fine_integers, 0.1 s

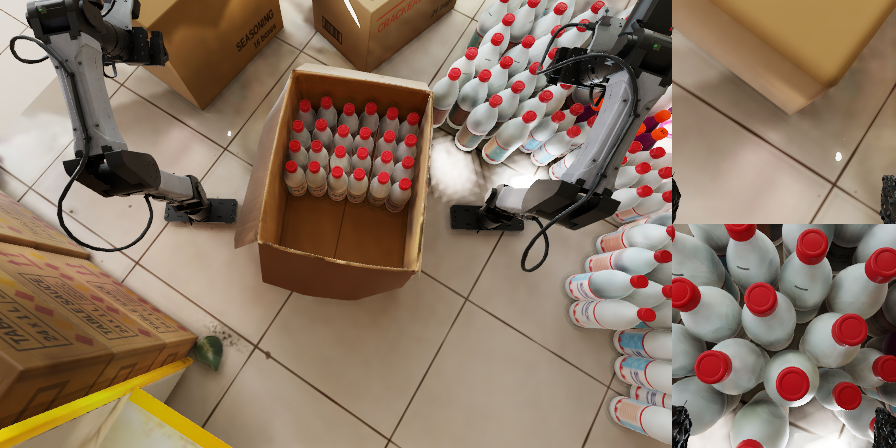R 244 -473 309, 52 -7 -85, -16 -99 -2, 84. L 271 452 304, 45 2 -89, 2 -100 -1, 94. Camera -264 9 979, 24 1 -97, 3 -100 0
24383,-47284,30889,29888,-2412,8430,8372,27056,45240,30374,-30440,-255,-7208,9400

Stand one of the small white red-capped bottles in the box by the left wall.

19320,-52793,34007,26205,-7150,11088,7763,27056,45240,30374,-30440,-255,-7208,9400
